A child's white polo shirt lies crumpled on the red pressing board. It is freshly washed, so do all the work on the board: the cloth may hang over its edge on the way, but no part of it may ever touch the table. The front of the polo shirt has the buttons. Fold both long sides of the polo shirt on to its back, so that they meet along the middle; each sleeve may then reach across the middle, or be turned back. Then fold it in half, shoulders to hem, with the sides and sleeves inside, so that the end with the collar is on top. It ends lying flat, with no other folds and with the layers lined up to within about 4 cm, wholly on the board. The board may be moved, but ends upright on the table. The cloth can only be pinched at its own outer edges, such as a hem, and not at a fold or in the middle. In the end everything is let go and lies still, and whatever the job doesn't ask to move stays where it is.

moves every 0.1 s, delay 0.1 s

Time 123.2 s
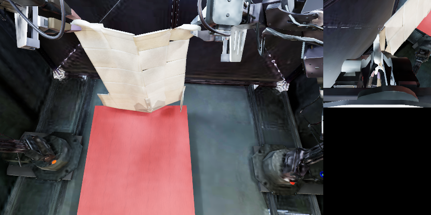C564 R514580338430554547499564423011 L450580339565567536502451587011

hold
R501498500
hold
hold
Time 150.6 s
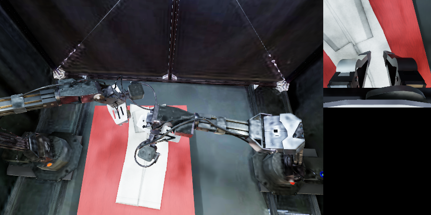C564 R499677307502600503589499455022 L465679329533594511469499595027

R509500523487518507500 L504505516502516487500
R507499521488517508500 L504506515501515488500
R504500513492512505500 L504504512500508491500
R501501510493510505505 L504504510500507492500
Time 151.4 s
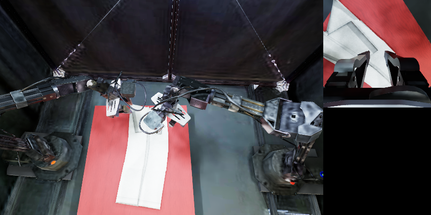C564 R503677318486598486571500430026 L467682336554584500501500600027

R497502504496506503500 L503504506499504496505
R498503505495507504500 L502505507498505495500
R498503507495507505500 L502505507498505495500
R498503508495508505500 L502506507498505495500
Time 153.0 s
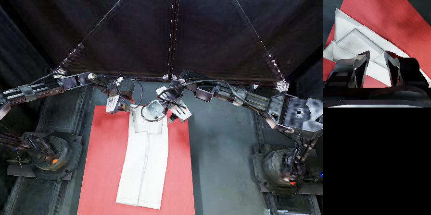C564 R503677322477596482562500422026 L469684338560580492512501599031

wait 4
R499503507497506504500 L503503505499506495500
R498506514494512508500 L504507509499513492500
R498506522493517511500 L502505508498509493500
R499503528493519512500 L501502504498503497500
R498503526494519513500
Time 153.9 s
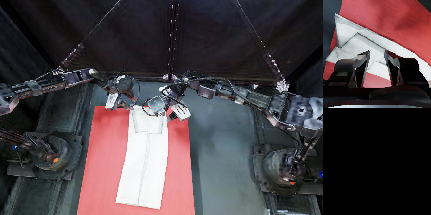C564 R501681326465591479549499413026 L469686341564575485523500597031

R497503525494519513500 L501500498
R496503522496518513505 L501500497
R497503520497515512505 L501500497
R498502517498512510500 L501500498
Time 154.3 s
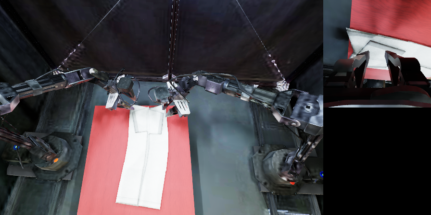C564 R500684333448584483530499405030 L470686341564575485523500597031

R499498511499507506500
R499498510500506505500
R499498509500506505500
R499499511500506506500
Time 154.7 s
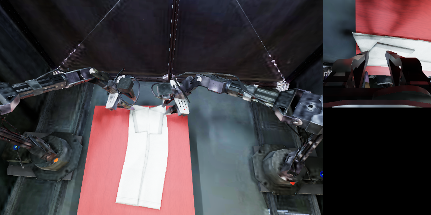C564 R499686336441580486522499402030 L470686341564575484523501597031

R500499512500507506500
R500499513500507506500
R499498511500506505500
R500497507500503503500
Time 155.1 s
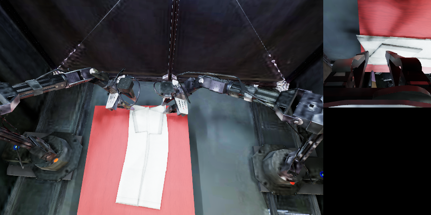C564 R498687339436576490514499401030 L470686341564575484523501597031

R501497505
R502498504
R502497504
R502497505
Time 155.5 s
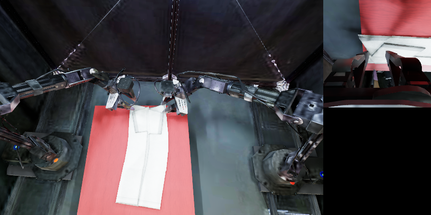C564 R499687339435576490514499401030 L470686341564575484523501597031

R502498504
R501497502
R500498500
hold
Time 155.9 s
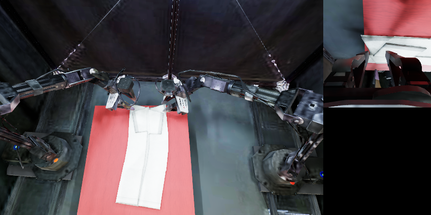C564 R499686340435575491513500401030 L470686341564575484523501597031

hold
hold
R495502507500493500500 L495502505500499500500
R491503513500487500500 L491503510500498499500
R492505515500490500500 L491503510
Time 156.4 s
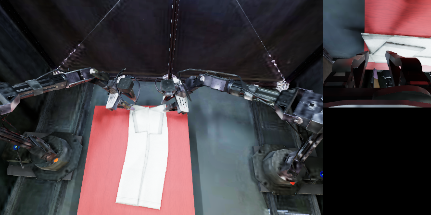C564 R498685341435575486521501402030 L470686342564575484523500597031

R496512511499495500500 L493508507499498500496
R497514505 L496514502
R497515502 L496516500
R497514502 L497515500
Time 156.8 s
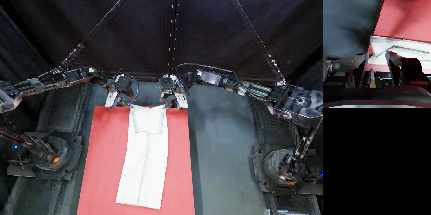C564 R497688343436575483526501403030 L469689344565574484522501597028

R499515501 L497512499
R500515500 L497511499
R500516500 L496512499
R500517500 L496512498
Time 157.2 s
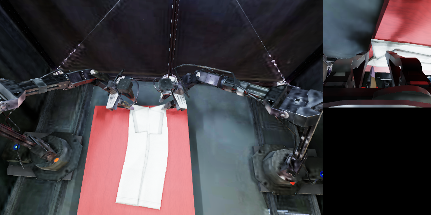C564 R497690344435574484526502403030 L469692344565574484522501597028

R500515500 L496510499
R500512499498500498469 L496508499499499501472
R501511499499500498469 L495508498499499502472
R501511498499499498482 L495508497500500502485
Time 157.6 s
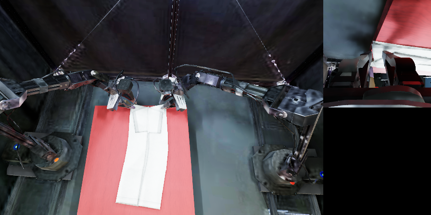C564 R496691344435574484525501403012 L469692344566574485521501598011

R501510499499499498489 L495507497500500502490
R501510498499499498489 L495507497499500502490
R501510499499499498489 L495506497499501502490
R501509499 L495506497
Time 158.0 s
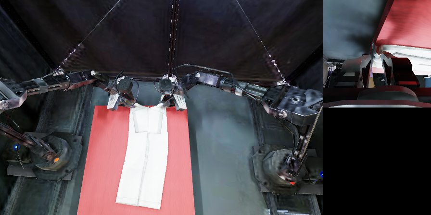C564 R496692344435574484525501403012 L469692344566574486520500598011

R501509499 L495506497
R501508499 L495506497
R501508500 L496505498
R501508500 L496506498
R501509499 L496506498
R501509499 L496505497
R501508499 L496505498
R501508499 L496506498
R501509499 L496505498
R501508499 L496506498
R501508499 L496505498
R502508499 L496506497
R501508499 L496506498
R501509499 L496505498
R501488496504500499509 L496485494504500501509
R501466492508501500500 L495464492508500500500
R500447488511501502500 L497448487511500498500
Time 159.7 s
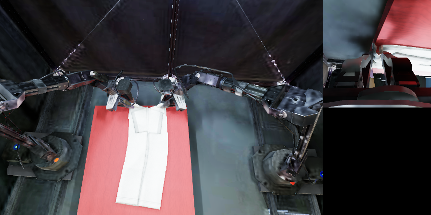C564 R497690344436576486525503403012 L467689343565575488520498598012

R498436484512501504500 L499441485512500497500
R497438477512501504500 L500444479512501497500
R497440472511502504500 L500445475512501497500
R496442465511503504500 L499446470511500497500
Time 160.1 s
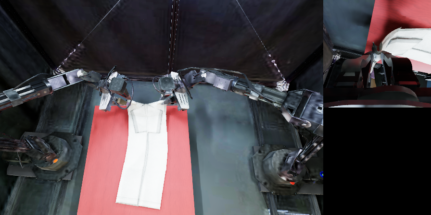C564 R496670338434575498523517404012 L466671336567575498520485597012

R496445461511503504500 L499448465511500497500
R496451456511503504500 L499452462511500497500
R496455455511504504500 L499456460512500497500
R496464456509504503500 L500462462510500497500
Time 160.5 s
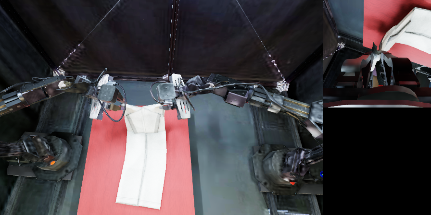C564 R495653322433573511516529406012 L464655321568573508518473594012

R496470458507503503500 L501468465509500497500
R496475463506503502500 L500473469508500498500
R496477463506503502500 L500476468507500498500
R496478462507503503500 L500478466507500497500
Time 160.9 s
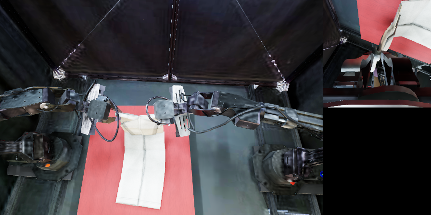C564 R494648309434573520511535407012 L463648309568572514517466593012

R495476462507503504500 L501480466507500497500
R494480460505503504500 L501485465506500497500
R494485458504503503500 L501489465505500498500
R495488461503503503500 L501492466504500498500
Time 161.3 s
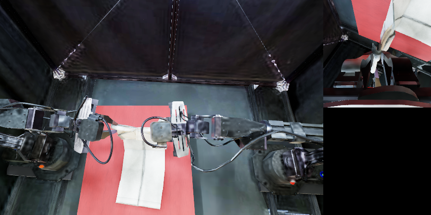C564 R493645297434571525507540408012 L462646297569571518516462591012

R493493461503503503500 L501495466504500498500
R493498460503504502500 L501497464504500498500
R493500459503503502500 L501498463503500498500
R493501458501503502500 L501500463
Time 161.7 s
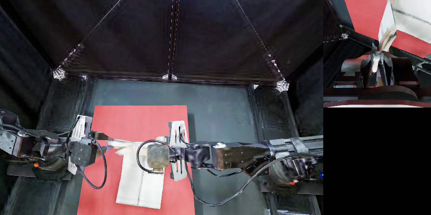C564 R491645283435570531502542409012 L460647285569570520515459590012

R492503459501504502500 L501502464
R493503463501504502500 L502502467501499498500
R494508464500503502500 L502507467500499498500
R493513464498503503500 L502511468498499498500
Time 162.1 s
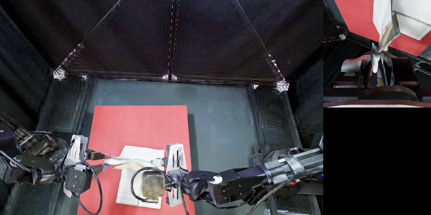C564 R490649270437570534498542409012 L459650273569569521514459590012

R493517463497503503500 L502516467498499498500
R494509475499501502500 L502510478
R494510477499501503500 L502514480499500499500
R494515476498503503500 L501520478498499499500
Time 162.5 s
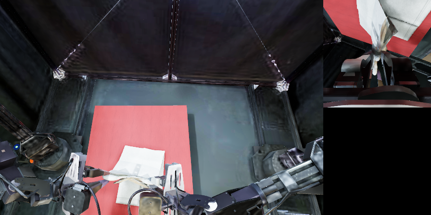C564 R489656261438570534495540408012 L459655264569570519513462592012

R494519472497503503500 L501522475
R495523472496501502500 L501525475497501499500
R494525474495501503500 L501528479496501499500
R495528477494501503500 L501530482494500499500
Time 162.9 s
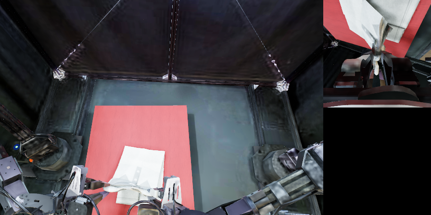C564 R487665253438571532490534406012 L458665256568571517512467593012

R497531480494501502500 L501531483494500499500
R497530483494500502500 L502529486494501499500
R498530485495500502500 L501528487494501499500
R498527488495500502500 L502526490495501499500
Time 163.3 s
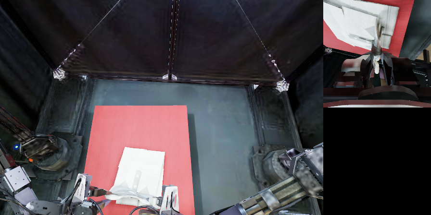C564 R486676246437572527488525404012 L458677251568573511511475596012

R498525492495500501500 L502523492495501499500
R499519497497500500500 L502515495497501500500
R500522500497501499500 L500515497497501501500
R501522501497502499500 L501513499
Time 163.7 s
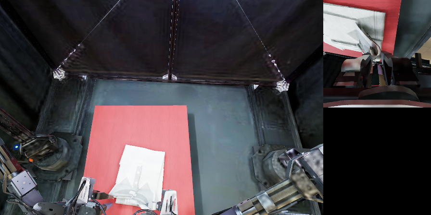C564 R486681244435572524489522403012 L457683248567574507513480597010

R500519501497501500500 L503511500497500499500
R499511501 L503508501
R498508503499501501500 L503506501
R498507503498501501500 L503506501498500499500
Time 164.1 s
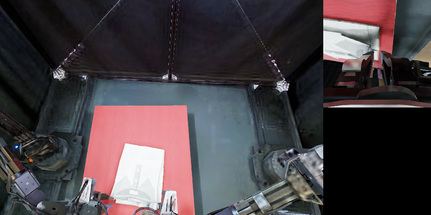C564 R486687244436574521488518402011 L457687248567574504513483598010

R498508502 L503507501
R498508502498500501500 L503507501498499499500
R498507501 L503507502
R498505502499500501514 L502504502499500499514
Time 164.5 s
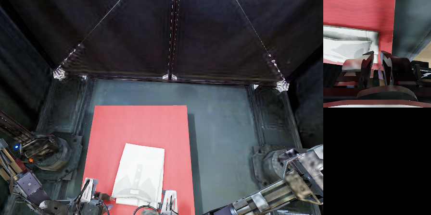C564 R486689243436574519488516402013 L457689247567574502513485598013

R498501503500501501513 L503501502500500499514
R498500503500501501508 L503500502501500500509
R498499503 L503498502
R498499503 L503498502
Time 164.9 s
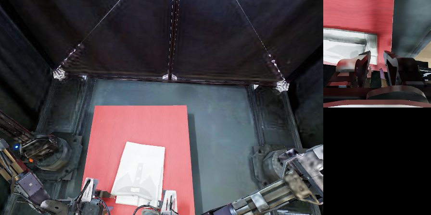C564 R486690244436574519488515402023 L457690248567574502513485598024

R498500502 L504497501
R499500502 L503497500
L502498499
L502498500
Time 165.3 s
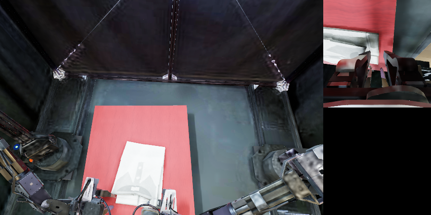C564 R486690244435574520487515402023 L457690248567574503513485598024

L502498499
hold
hold
hold
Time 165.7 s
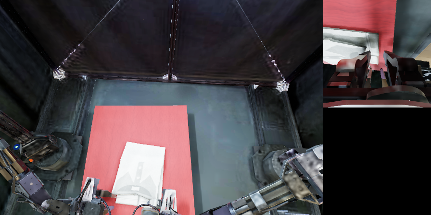C564 R486690244435574520487515402023 L458689248567574503513485598024

hold
hold
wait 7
R510485495 L489485497
R520469490 L479470494
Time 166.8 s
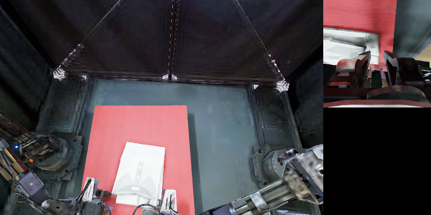C564 R487690245436574521487516402023 L457689248567574503512484598024

R530460490 L468463497
R537460491 L463465501
R541465497 L459469509
R543469501 L457472513
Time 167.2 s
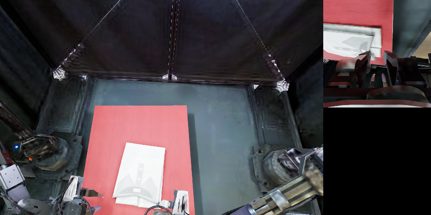C564 R500676244436574521485515402023 L444674249568573503512485598024

R536477503 L464481514
R526484501 L474490512
R518491501 L482497511
R514493500 L486500509
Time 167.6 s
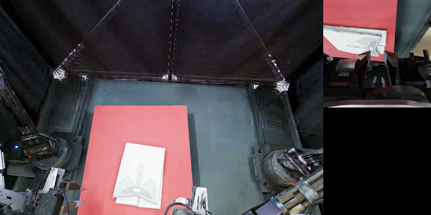C564 R508670246436574521485515402023 L436669253568573502512486598024

R512495499 L488501507
R510496498 L490501506
R509496497 L490502506
R508496497 L491502506
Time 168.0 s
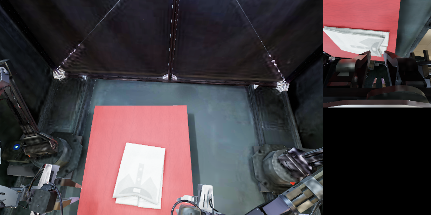C564 R511669247436574521485515402023 L434668255568573502512486598024

R509496497 L491502506
R507497496 L493502505
R505498496 L495504503
R502499496 L497505501
